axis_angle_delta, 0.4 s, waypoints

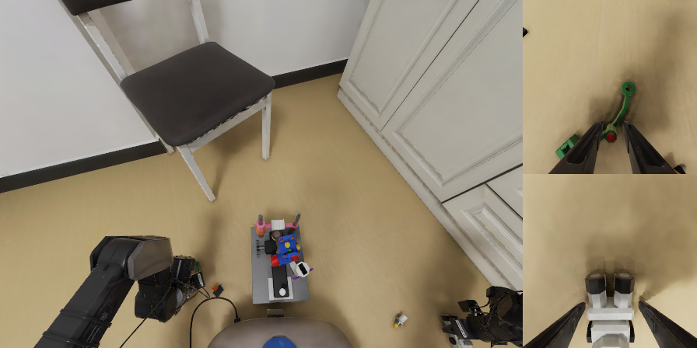R 110 -586 19, -17 1 -98, -3 -100 0, 65. L 261 290 33, 24 9 -97, 37 -93 1, 25. Camera 230 40 823, 51 0 -86, -1 -100 0

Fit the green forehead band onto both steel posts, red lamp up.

right position: 0.0 0.0 0.0; rotation: -0.01 -0.09 -1.00 0.1; gripper: 2.8
left position: -0.2 0.0 0.0; rotation: 0.12 0.88 -0.45 0.5; gripper: 0.0
